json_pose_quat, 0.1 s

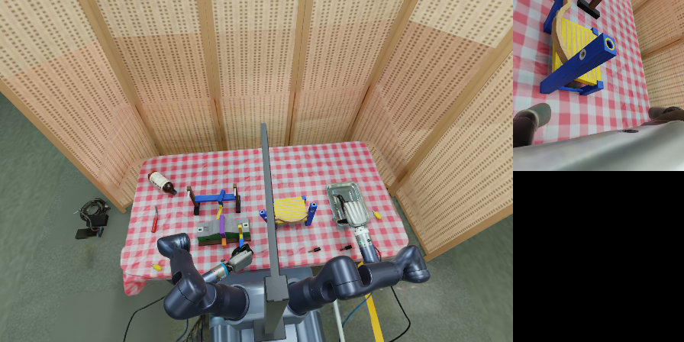R 357 -337 209, 54 64 -55, 74 -5 67, 96, tips -15 68 141, -24 151 148, -30 76 98, -43 78 82, -58 81 72. L 259 90 70, 77 2 -64, 2 -100 0, 18, tips -4 93 113, 16 109 145, 17 78 90, 32 83 76, 51 85 69. Camera -151 23 1282, 56 -2 -83, -7 -100 -2
{"right": {"position": [0.357, -0.337, 0.209], "rotation": [0.015, 0.547, 0.690, 0.474], "gripper": 0.096, "thumb": [-0.015, 0.068, 0.141], "index": [-0.024, 0.151, 0.148], "middle": [-0.030, 0.076, 0.098], "ring": [-0.043, 0.078, 0.082], "little": [-0.058, 0.081, 0.072]}, "left": {"position": [0.259, 0.090, 0.070], "rotation": [0.006, -0.906, -0.008, -0.423], "gripper": 0.018, "thumb": [-0.004, 0.093, 0.113], "index": [0.016, 0.109, 0.145], "middle": [0.017, 0.078, 0.090], "ring": [0.032, 0.083, 0.076], "little": [0.051, 0.085, 0.069]}}

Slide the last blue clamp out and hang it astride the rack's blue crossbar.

{"left": {"position": [0.260, 0.091, 0.071], "rotation": [0.005, -0.905, -0.012, -0.424], "gripper": 0.000}}
